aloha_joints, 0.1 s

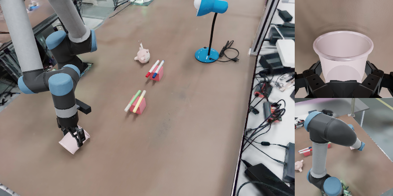R joints -237 -70 123 -158 -102 -139, 357 -404 54, -5 -30 -95, 99 -17 0, 82. Camera 882 -603 762, -34 56 -76, 90 42 -11
[-4.145, -1.214, 2.155, -2.750, -1.775, -2.428, 0.96]

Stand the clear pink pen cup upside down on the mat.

[-4.142, -1.202, 2.161, -2.767, -1.784, -2.427, 1.00]
